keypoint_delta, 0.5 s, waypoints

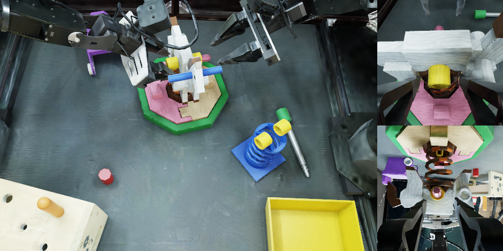R 89 543 441, -85 49 -21, 27 4 -96, 40. L -16 559 417, 71 67 22, 26 4 -97, 47. Camera 699, 4 90 44, 100 -5 0

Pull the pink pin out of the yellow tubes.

R500500500499500504501500496 L499505499499502495496502504
